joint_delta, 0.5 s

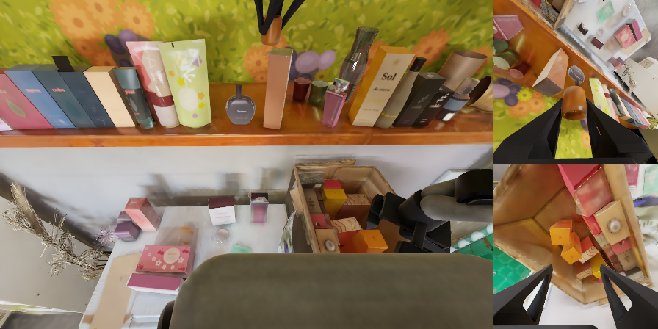R joints -118 93 -128 -128 -27 -25 -57, 231 -252 271, 3 -2 -100, 57 82 0, 78. L joints -120 27 -75 -74 16 -12 -95, 489 13 600, 20 16 -97, -62 79 0, 36. Torso joints 705. Base. Camera 63 60 671, 69 0 -72, 0 -100 0

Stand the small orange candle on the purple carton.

R543500445536426516591501 L505427506612505427495494
